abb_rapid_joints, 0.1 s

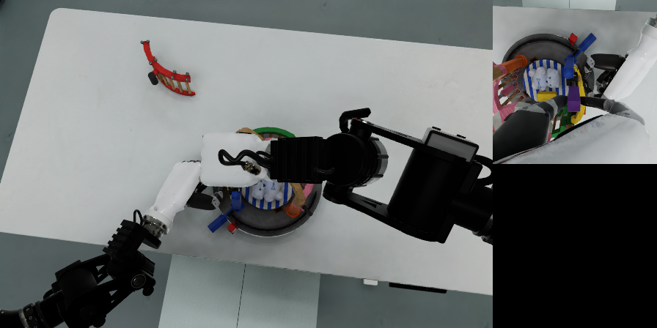R joints 101 -19 -1 89 -108 21 24, 338 49 157, -6 0 -100, 0 100 0, 12, tips -25 138 199, -32 170 214, -39 127 163, -60 130 156, -82 134 150. L joints -7 21 -39 -97 106 23 18, 366 67 21, 18 -88 -44, 97 9 22, 0, tips 29 123 188, 30 160 196, 37 127 148, 58 132 142, 80 136 135. Camera 184 -1 773, 29 4 -96, 9 -100 -1
T_ROB_R: MoveAbsJ [101.5,-18.8,-1.2,89.4,-107.9,20.9,23.5], vmax, fine, tool0;
T_ROB_R: g_MoveTo 12.2;
T_ROB_R: Set_thumb [-25.1,138.0,199.2];
T_ROB_R: Set_index [-32.5,169.7,213.7];
T_ROB_R: Set_middle [-39.0,127.4,163.2];
T_ROB_R: Set_ring [-60.3,130.3,156.1];
T_ROB_R: Set_little [-81.6,133.8,150.4];
T_ROB_L: MoveAbsJ [-6.9,21.1,-39.2,-96.7,106.2,23.1,18.0], vmax, fine, tool0;
T_ROB_L: g_MoveTo 0.0;
T_ROB_L: Set_thumb [28.7,123.3,188.0];
T_ROB_L: Set_index [30.1,160.4,196.4];
T_ROB_L: Set_middle [36.9,127.0,148.2];
T_ROB_L: Set_ring [58.4,132.0,141.5];
T_ROB_L: Set_little [79.6,136.0,134.9];

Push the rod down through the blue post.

T_ROB_R: MoveAbsJ [100.7,-18.5,-1.7,89.5,-108.4,20.4,22.9], vmax, fine, tool0;
T_ROB_R: g_MoveTo 0.0;
T_ROB_R: Set_thumb [-25.1,137.8,199.3];
T_ROB_R: Set_index [-32.5,169.9,213.7];
T_ROB_R: Set_middle [-38.9,127.4,163.0];
T_ROB_R: Set_little [-81.6,133.8,150.3];
T_ROB_L: Set_thumb [28.6,122.7,188.1];
T_ROB_L: Set_index [30.1,161.1,196.7];
T_ROB_L: Set_middle [36.9,127.0,148.1];
